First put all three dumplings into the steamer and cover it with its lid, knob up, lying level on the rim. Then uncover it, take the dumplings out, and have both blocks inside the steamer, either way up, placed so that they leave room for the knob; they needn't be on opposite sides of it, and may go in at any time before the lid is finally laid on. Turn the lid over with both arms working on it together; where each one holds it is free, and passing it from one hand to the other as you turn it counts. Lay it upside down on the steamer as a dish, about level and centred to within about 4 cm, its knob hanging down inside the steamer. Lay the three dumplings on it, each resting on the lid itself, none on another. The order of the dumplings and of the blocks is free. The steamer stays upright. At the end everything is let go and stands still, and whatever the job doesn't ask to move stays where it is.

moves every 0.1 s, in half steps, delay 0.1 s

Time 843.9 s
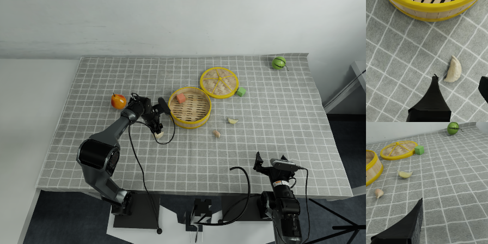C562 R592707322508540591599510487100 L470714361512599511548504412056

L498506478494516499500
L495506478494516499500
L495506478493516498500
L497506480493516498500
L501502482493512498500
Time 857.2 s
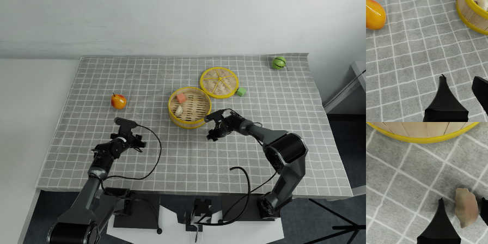C562 R542732357488597520588501547047 L450703343517579559596500472038

R503504503502500499492
R503502503502500499492
R503502503503500500492
R501502502502500499492
R502502499500500500492
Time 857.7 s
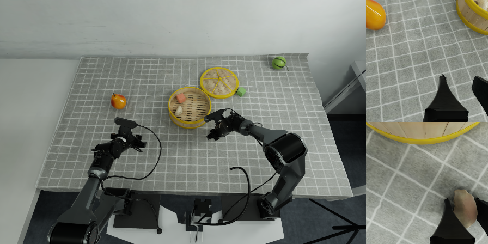C562 R542733358488597521588500547032 L450703343517579559596500472038

R502500499500500500492
R500500497500500500492
R500502497500500500492
R500500497500500500492
R500500497500500500492
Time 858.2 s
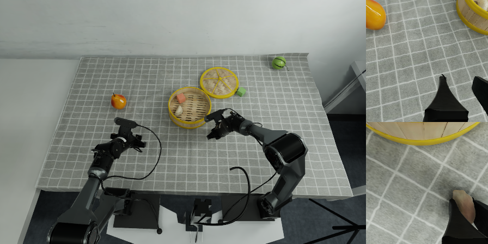C562 R542733358488597522588500547020 L450703343517579559596500472038

R500500497500500500495
R500500497497500500495
R500462497497500500506
R502422496
R502386499
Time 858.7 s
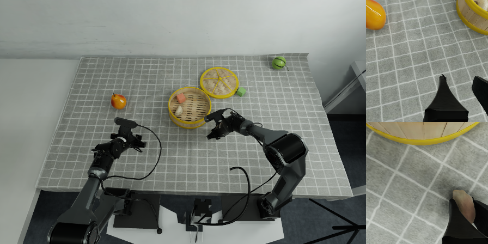C562 R542731358489597522588500547020 L450703343517579559596500472038

R498366504
R497404503
R498446501
R498478501
R497486503
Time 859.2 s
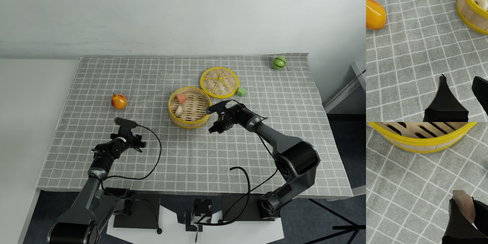C562 R543715357489597521588500547020 L450703343517579559596500472038

R497486505
R497486505
R497488505
R497490503
R498494501
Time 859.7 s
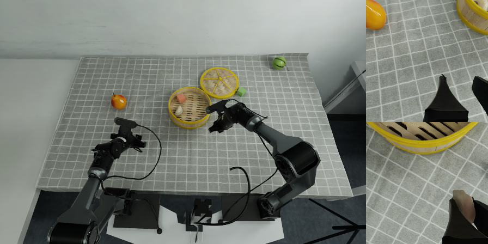C562 R542714358489597521588500547020 L450703343517579559596500472038

hold
hold
hold
R485486523501510502490
R468474543501520502490
R473480540500520500490
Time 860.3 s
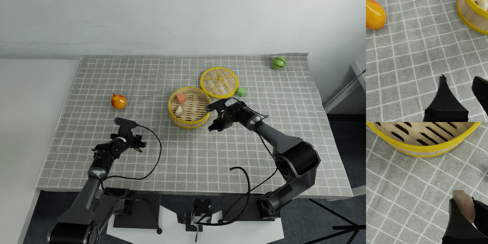C562 R541711360488597522589501546020 L450703343517579559596500472038

R471494544499522498490
R469504553497524497490
R465506559497526497490
R462506564497528497490
R460508565497530497490
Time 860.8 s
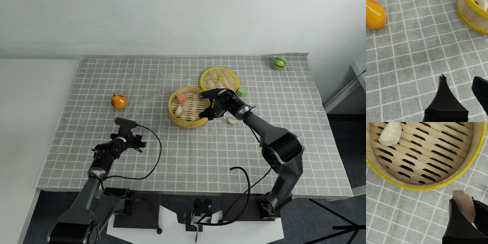C562 R532708371490597524595502531020 L450703343517579559596500472038

R462510561497528497490
R464526560497530497490
R466538560499530496490
R472540551499528496490
R485550535499522496490
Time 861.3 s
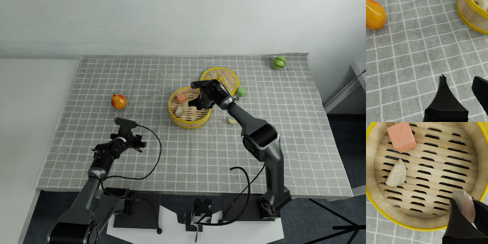C562 R523711384494597525599503512020 L450703343517579559596500472038

R496554524499516496490
R501552517499512496490
R501546517500510497490
R500532516504506499490
R500526516
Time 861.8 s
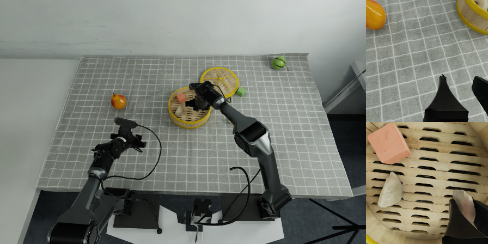C562 R521720387499598522600501503020 L450703343517579559596500472038

R501524514
R503530510
R505534509
R505534509
R505534509
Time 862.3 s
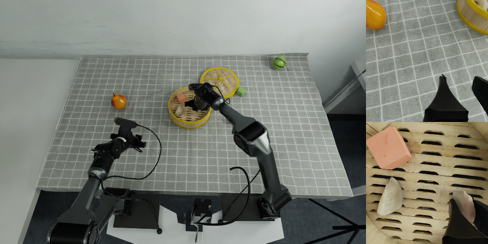C562 R520722388498597524600502503020 L450703343517579559596500472038

R505528506
R505522506500502497520
R505518503500502497520
R505516503500502497513
R504512505
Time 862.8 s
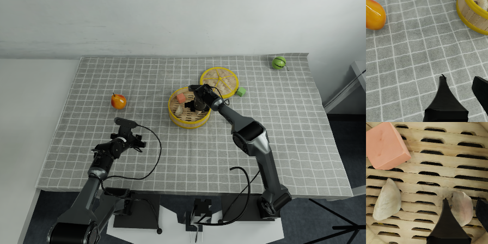C562 R520725388498597524600502503038 L450703343517579559596500472038

R504512505
R504510505
R503506503
R501502504
hold
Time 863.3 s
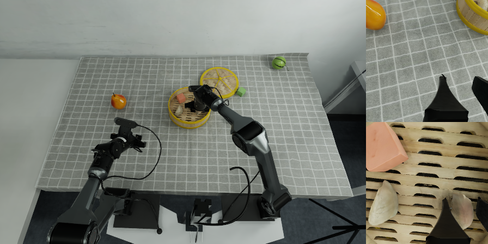C562 R521726389499597524600500502038 L450703343517579559596500472038

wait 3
R502464493
R503428488
R528400490506492501524
R552382497511486501524
R570414510515480503512
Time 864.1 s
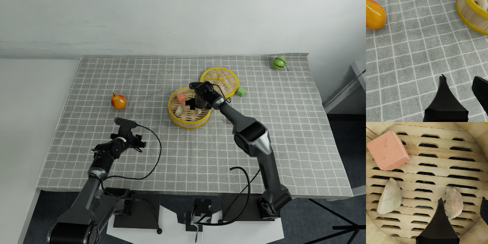C562 R522717388499597526600501504055 L450703343517579559596500472038

R583454523514480504500
R582482529514480504500
R578492533514480504500
R576490534515480506500
R573488534515480506500
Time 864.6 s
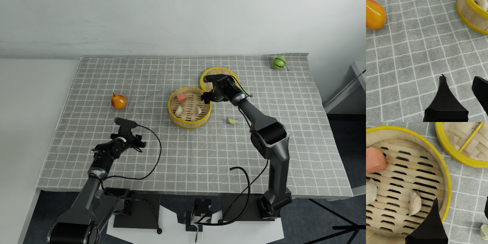C562 R539709394494594534599501516061 L450703343517579559596500472038

R576488534515480506500
R576488534516480507500
R576488534518480506500
R576488534518480506500
R574488535518480506500
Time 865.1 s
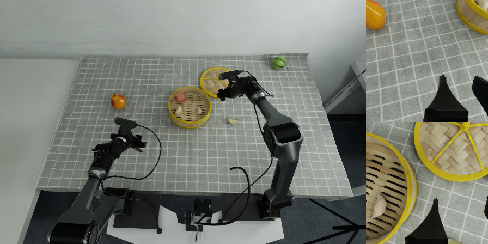C562 R556709401486590542596502529061 L450703343517579559596500472038

R573490534517480505500
R573500534517480505500
R572512532517480505500
R565522530515482506500
R545518521509486505500
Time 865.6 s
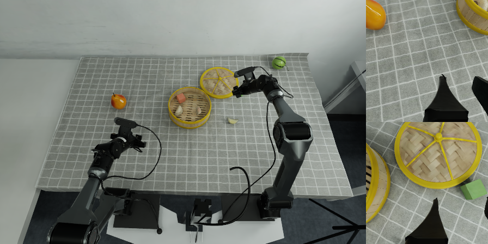C562 R572710408477584549591500542061 L450703343517579559596500472038

R534520516508488504500
R527518514508490504500
R525516516508490504500
R524514514508494504500
R519512511507494505500
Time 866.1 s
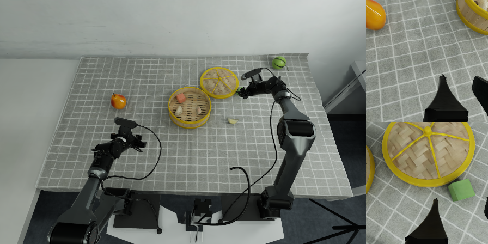C562 R579715411472582550587500549061 L450703343517579559596500472038

R516506510505496503500
R513506510505496503500
R512506508505496503500
R513502510505496503500
R512500511505498503500
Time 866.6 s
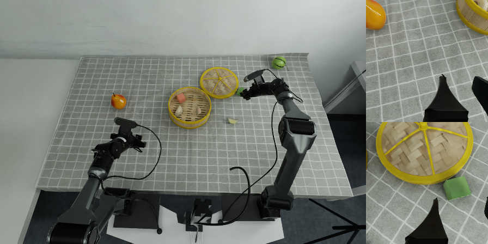C562 R583718412469580551585500552061 L450703343517579559596500472038

R508496509
R502492506
R501490504
R501490504
R501492504
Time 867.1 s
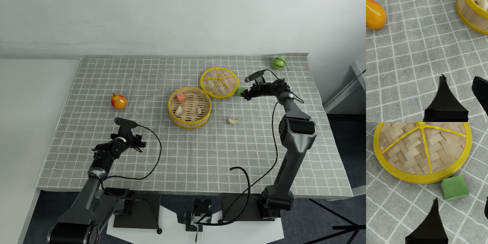C562 R584719413468580551585500553061 L450703343517579559596500472038

R501492504
R500494503
R501496502
hold
hold
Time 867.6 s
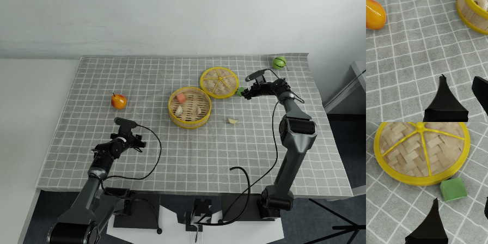C562 R584718413468579552585500553061 L450703343517579559596500472038

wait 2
R498512510502486499500
R497526518502472499500
R490542523499462498500
R483554517494460499500
R476556514494472502500
R471554515494484502500
